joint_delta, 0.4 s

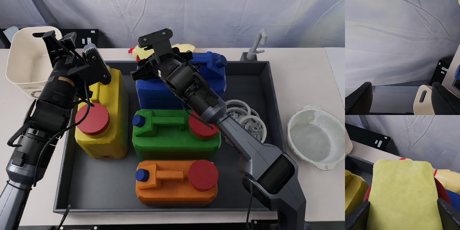R joints 43 119 -124 -17 54 23, 454 54 317, 71 30 -63, 39 -92 1, 64. L joints -18 76 -79 29 34 43, 401 223 426, 94 -1 -33, -32 -26 -91, 61. Camera 2 23 920, 42 -2 -91, -2 -100 1

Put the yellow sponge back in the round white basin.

R501500498500501500493 L500500500500500500501
